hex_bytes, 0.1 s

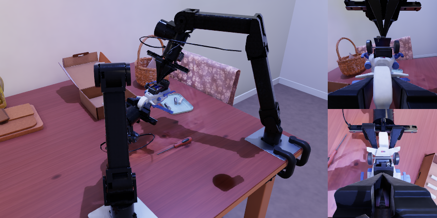R -19 432 962, -43 84 -32, -84 -24 49, 0. L -59 503 932, 52 -6 85, 84 23 -50, 24. Camera 633, 0 50 87, 100 0 0

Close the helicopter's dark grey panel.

7F77FB825800800800FFF800800800800800800FFF
